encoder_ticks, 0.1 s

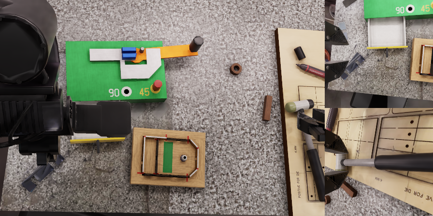R joints -72 -73 93 -101 101 -37 2, 472 -340 58, 43 24 -87, -49 87 0, 33. L joints -91 50 -104 -132 127 72 51, 228 158 127, 1 0 -100, -94 -34 0, 30. Camera 142 55 866, 28 -9 -96, 30 -94 18
1227,1219,3108,904,3202,1626,2070,33,1013,2622,866,543,3495,2869,2625,30

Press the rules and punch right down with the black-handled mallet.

1233,1224,3111,911,3205,1633,2070,34,1013,2622,866,543,3495,2869,2625,30
